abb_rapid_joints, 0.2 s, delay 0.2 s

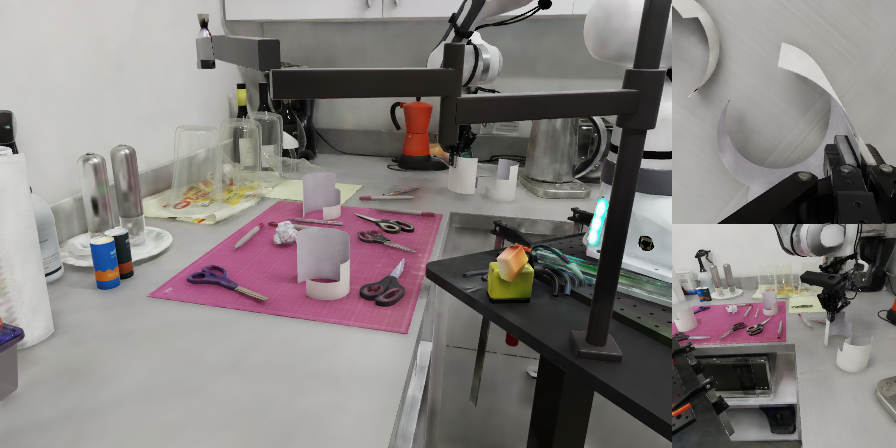R joints -14 42 1 -101 -2 142 -8, 645 -137 99, 0 0 -100, 5 100 0, 3. Camera -506 759 413, 86 -40 -33, -42 -91 0
MoveAbsJ [-13.6,41.6,1.4,-100.6,-2.3,142.4,-8.1], vmax, fine, tool0;
g_MoveTo 3.0;

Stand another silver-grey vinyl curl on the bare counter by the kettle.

MoveAbsJ [-13.4,46.0,1.2,-96.1,-2.7,142.5,-8.4], vmax, fine, tool0;
g_MoveTo 0.5;
